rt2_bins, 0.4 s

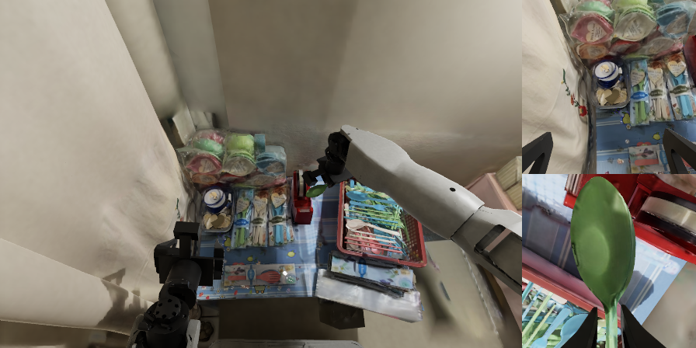R 624 -150 154, 0 0 -100, 90 43 0, 18. L 353 218 329, 81 5 -58, -2 -99 -12, 88. Base. Camera 158 60 889, 56 2 -83, 1 -100 -2

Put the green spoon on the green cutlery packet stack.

0 115 169 124 126 129 168 255 128 128 128 128 128 128 6 128 128 128
